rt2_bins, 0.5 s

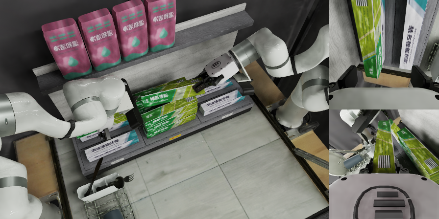R 147 -119 300, 0 89 -46, 84 -25 -47, 35. L 184 250 212, 22 28 -93, -97 -1 -23, 88. Camera -322 210 1070, 47 -21 -86, -40 -92 1

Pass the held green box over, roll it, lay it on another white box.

0 115 140 137 125 176 119 186 110 116 137 112 88 131 0
